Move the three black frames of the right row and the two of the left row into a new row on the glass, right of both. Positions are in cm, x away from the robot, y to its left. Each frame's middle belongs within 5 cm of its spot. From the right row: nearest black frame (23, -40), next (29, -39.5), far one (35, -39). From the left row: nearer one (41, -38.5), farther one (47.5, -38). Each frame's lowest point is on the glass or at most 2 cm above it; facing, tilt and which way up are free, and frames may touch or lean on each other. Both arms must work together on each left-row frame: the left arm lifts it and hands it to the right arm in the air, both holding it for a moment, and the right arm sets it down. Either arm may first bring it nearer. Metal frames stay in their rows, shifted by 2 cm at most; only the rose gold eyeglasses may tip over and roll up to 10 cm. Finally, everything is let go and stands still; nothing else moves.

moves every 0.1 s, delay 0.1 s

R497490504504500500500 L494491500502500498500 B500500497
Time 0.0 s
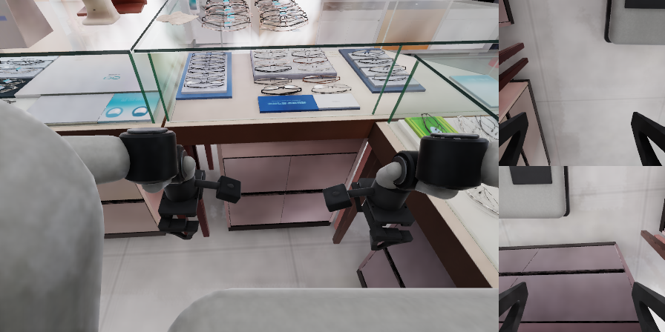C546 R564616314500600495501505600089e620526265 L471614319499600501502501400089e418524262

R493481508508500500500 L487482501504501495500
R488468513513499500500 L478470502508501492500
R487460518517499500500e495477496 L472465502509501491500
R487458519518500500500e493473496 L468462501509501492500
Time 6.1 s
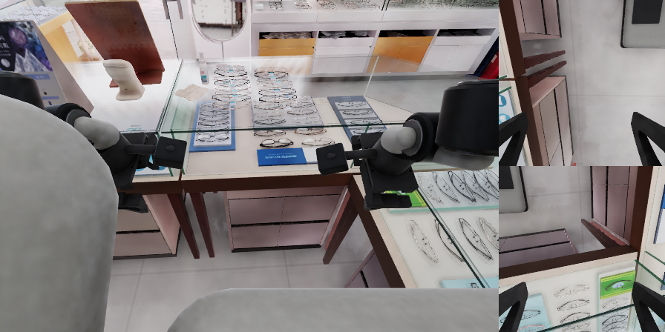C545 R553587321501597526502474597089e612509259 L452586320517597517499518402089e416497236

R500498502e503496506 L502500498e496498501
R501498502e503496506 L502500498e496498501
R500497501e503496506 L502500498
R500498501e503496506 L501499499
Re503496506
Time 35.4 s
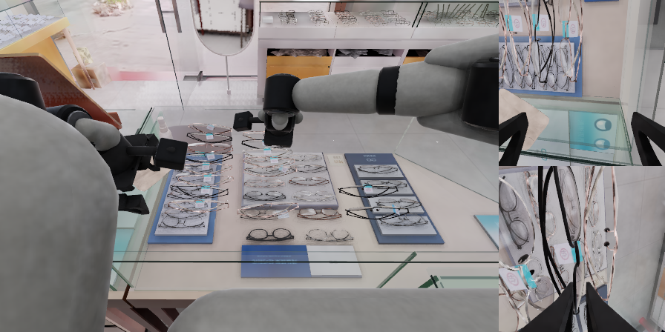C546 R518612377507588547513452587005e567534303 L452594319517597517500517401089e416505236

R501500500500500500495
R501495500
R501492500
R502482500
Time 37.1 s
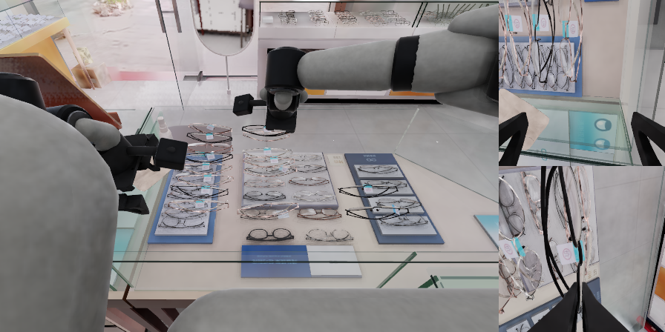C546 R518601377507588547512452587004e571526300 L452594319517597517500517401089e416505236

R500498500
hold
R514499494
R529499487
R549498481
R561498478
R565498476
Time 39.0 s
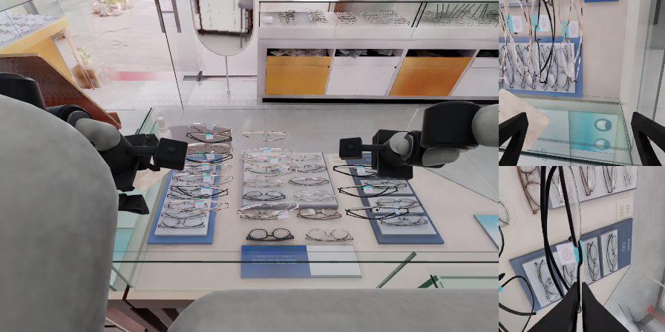C546 R574611350507589546514454588006e606518270 L452594319517597517500517401089e416505236

R500501502501500499515
R500500502501499500510
R502500502
R502500501
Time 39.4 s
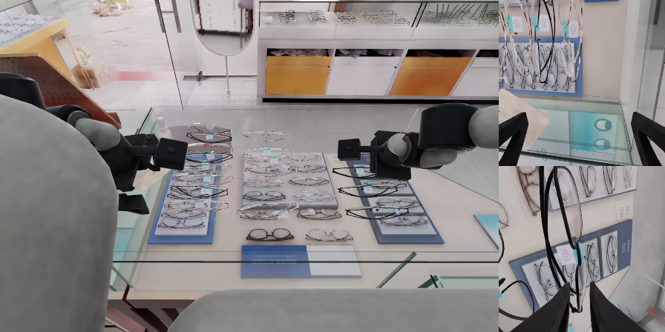C546 R574612350507588546514453587017e606519270 L452594319517597517500517401089e416505236

R502500501
hold
hold
hold
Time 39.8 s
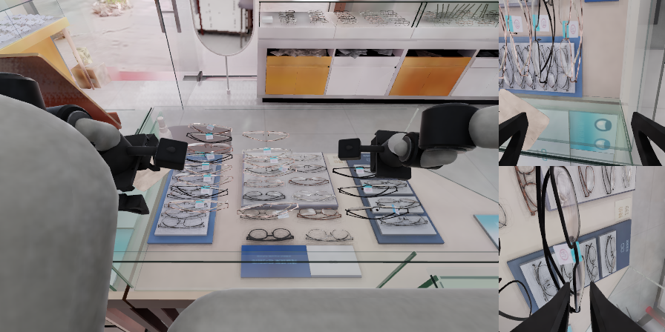C546 R574612351507588547513453587017e606519270 L452594319517597517500517401089e416505236

hold
R500494498 L504502514504498501460
R499489495 L507505528507496503460
R498482490 L513509545510495505460
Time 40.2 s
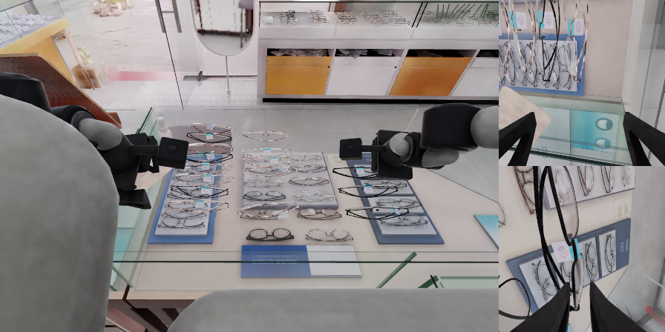C546 R575610351507588547514452587017e607517268 L453595323514597521503521402055e414510241

R496476488 L516511555512495506464
R498477487 L519512559513495506480
R499479487 L519513558513494506493e506546553
R499488490 L518515552511495504500e514535548
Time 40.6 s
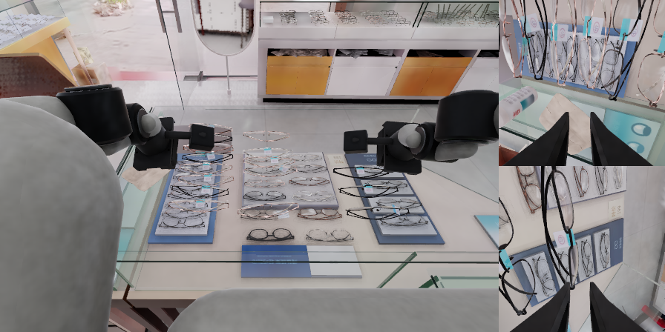C546 R573601347507587548513451586017e607513264 L458604347500592538509538408018e412529260

R500495495 L516507552512496505500
R500500496 L510501538509498503500
R500500496 L505510516
R500500496 L499507506
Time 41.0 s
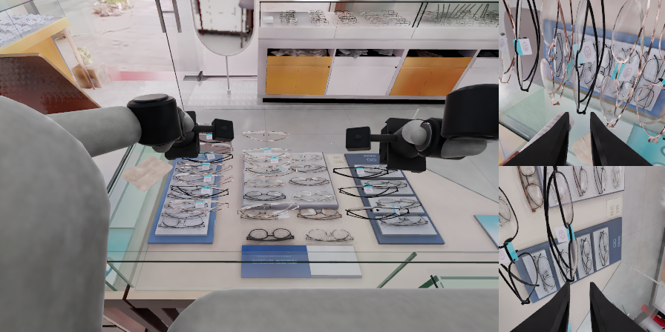C546 R574601346507587548513451586017e607512262 L462605360496588547510547412018e416538271

R499499497 L498504502
R499499498
hold
hold
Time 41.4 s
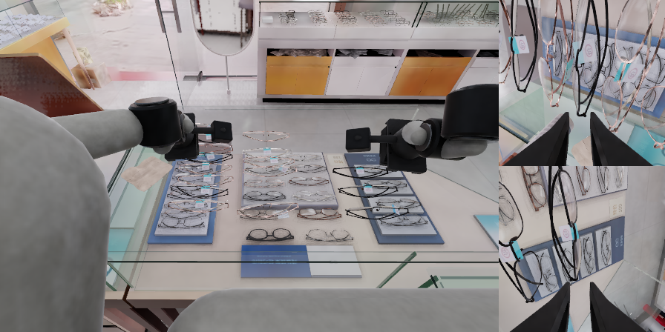C546 R573601345507588547513452587017e607512262 L461606360495588547510547412018e416539272

hold
L500505505
L499511509
L498515508
L499514507
L500509505
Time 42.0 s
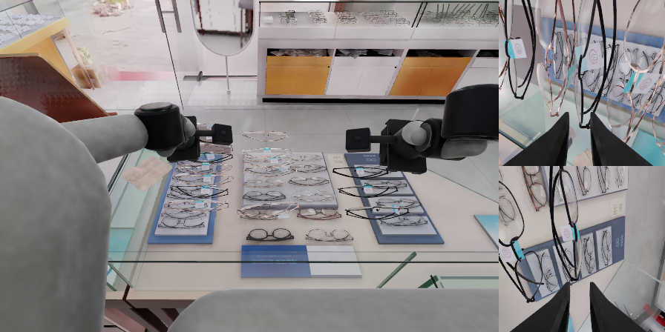C546 R573601345507588547513452587017e607512262 L460611363495588547510547412018e417542273

L500506504
L500502502500500500495
L499500501500500500495
L499499501500500500493
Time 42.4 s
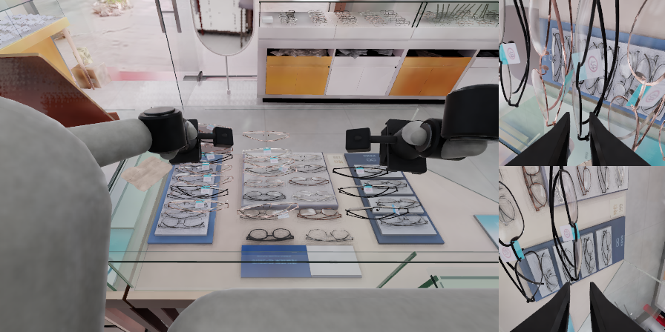C546 R573601345507588547513452587017e607512262 L461613364495588547510547412014e417543274

L499499501500500500494
R494497503499499505525 L498499500500500500495
R487496506498497509525 L498500500500500500495
R480493512498494515514 L499497500
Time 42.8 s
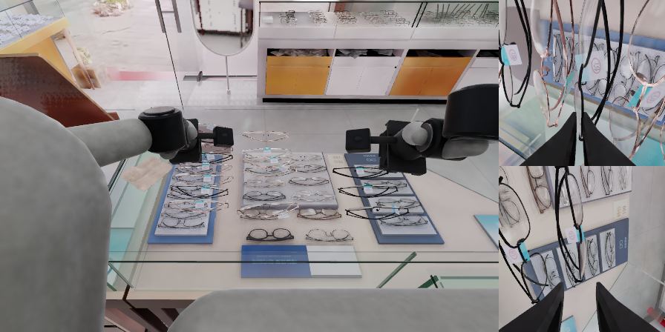C546 R570600345501589545514455588039e608512262 L461612364496588548509548413004e417543274

R477492515498493519500 L499493499
R478495514497493519500 L500479499
R478496513496493519500 L499467499
R477495513496493519500 L511460501499500500506
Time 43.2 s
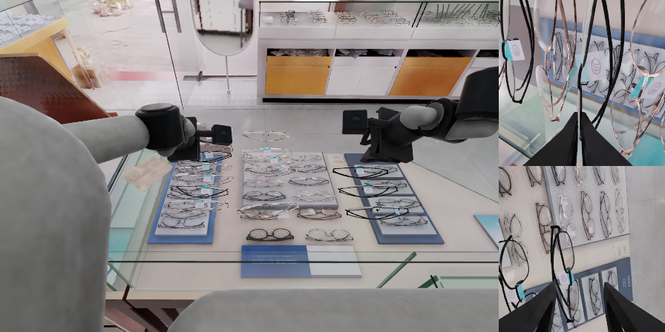C546 R560598351472587540515463592040e609514262 L460608364496589546509546412003e418541274

R476494513497493520500 L518460502498500500500
R475495513497492520500 L542475502494501499500
R474496513496492519500 L560488501491502498500
R474496513496492519500 L568495502490502498500
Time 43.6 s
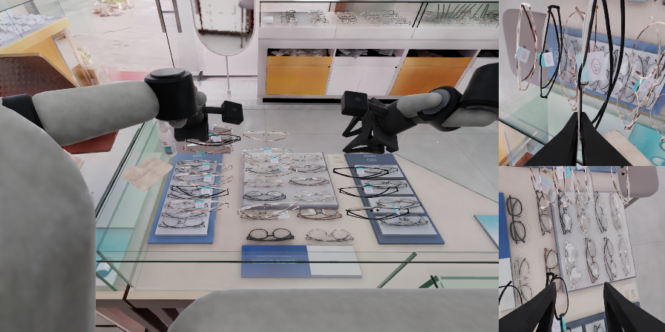C546 R550595356445578531514473595040e609519267 L473599364496592538510538408003e424537281

R474495512497492520500 L564495503491501499500
R474495512496492520500 L564491505492502499500
R474496512496492520500 L565492503491502498500
R478496510498495513500 L545494502495501499500
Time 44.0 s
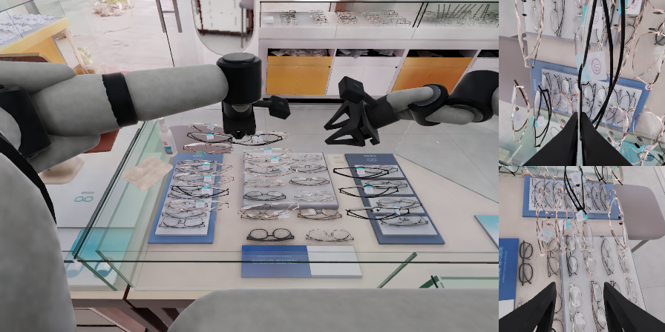C546 R540592360422560519510481598040e609526273 L498599365498597524510524403003e438538294

R484499507499498505500 L526495501
R491498505 L508498499
R498497505 L500498500
R502499503 L498497500
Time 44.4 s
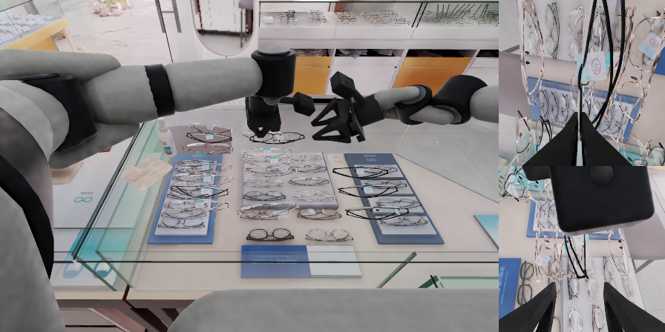C546 R535592361419557517508482598040e607530277 L505599365499597523509523403003e446538299

R502499503 L498497501
R502499503 L498497501
R501499502 L498497501
L499498500
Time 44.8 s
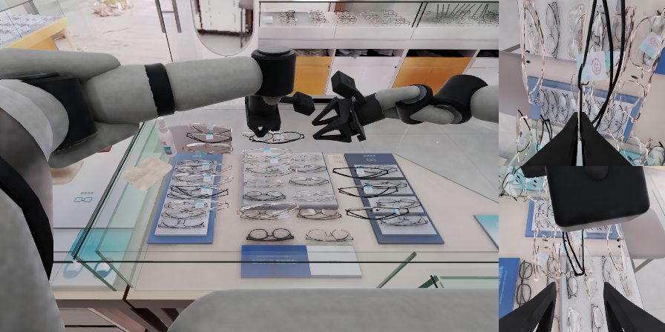C546 R535592362419557517509482598040e607531277 L505598365499597523509523403003e446538299

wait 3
R490505501
R481510501
R476513502
R479513503
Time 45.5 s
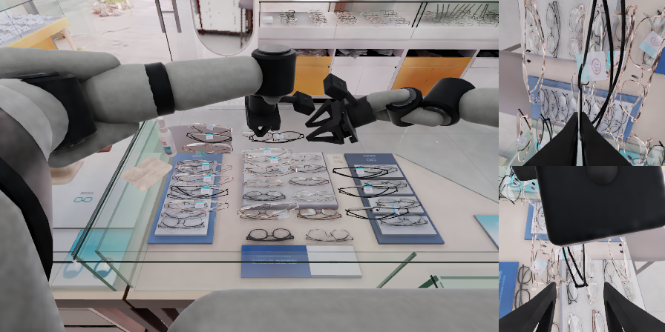C546 R529595363419556517508483598040e606533279 L505598365498597523509523403003e446537299

R486511503
R491508502
R497504501501501499495
R500502501501501499495
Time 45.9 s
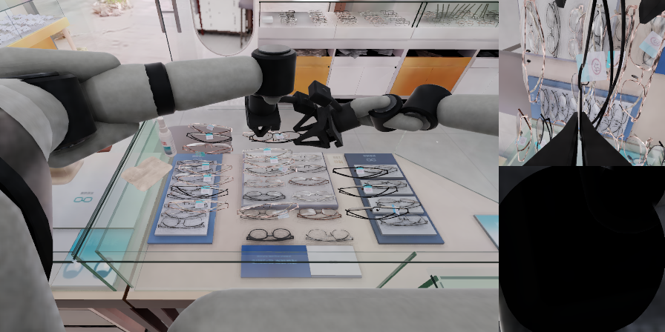C546 R525598364419556517509483598039e604535282 L505598365498597523509523403003e446537299

R500500500500500500491
R500500499500500500491
R500501499500500500491
R500500499501500499491
